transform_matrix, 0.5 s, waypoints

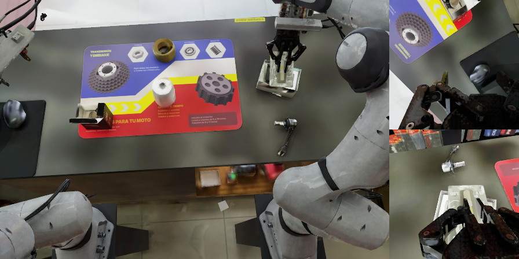R 492 -357 109, -68 9 -73, 14 99 -1, 20. L 427 455 283, 1 0 -100, -84 54 -1, 88. Camera -49 -32 1054, 33 -1 -94, -6 -100 -1
right matrix: -0.722 0.145 -0.676 0.492 0.113 0.989 0.091 -0.357 0.682 -0.011 -0.731 0.109; gripper: 0.020
left matrix: -0.535 -0.845 0.009 0.427 -0.845 0.535 0.004 0.455 -0.008 -0.005 -1.000 0.283; gripper: 0.088

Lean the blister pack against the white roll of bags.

right matrix: -0.984 0.031 -0.173 0.493 0.025 0.999 0.038 -0.305 0.174 0.033 -0.984 0.133; gripper: 0.000
left matrix: -0.537 -0.843 0.009 0.427 -0.843 0.537 0.005 0.455 -0.009 -0.005 -1.000 0.283
